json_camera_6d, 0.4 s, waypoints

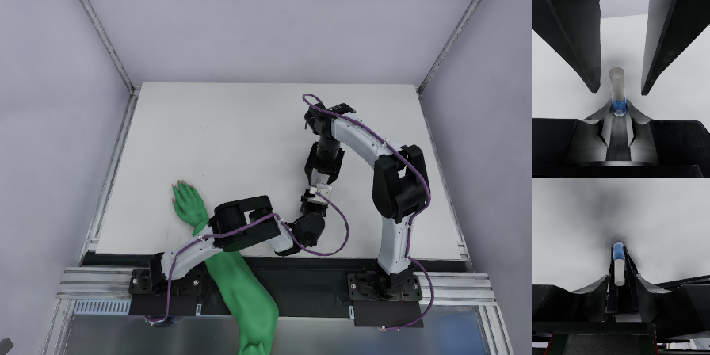R 163 10 968, 2 53 85, 94 28 -20, 47. L 159 39 1015, 23 -83 50, 97 21 -9, 21. Camera 933, -1 -49 -87
{"right": {"position": [0.163, 0.010, 0.968], "rotation": [0.347, -0.801, 0.489, 0.938, 0.282, -0.202], "gripper": 0.047}, "left": {"position": [0.159, 0.039, 1.015], "rotation": [0.028, -0.512, -0.858, 0.973, 0.211, -0.094], "gripper": 0.021}}

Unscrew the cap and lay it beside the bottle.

{"right": {"position": [0.160, 0.009, 0.980], "rotation": [0.356, -0.806, 0.472, 0.934, 0.297, -0.197], "gripper": 0.047}, "left": {"position": [0.157, 0.039, 1.017], "rotation": [0.028, -0.513, -0.858, 0.974, 0.205, -0.091], "gripper": 0.000}}
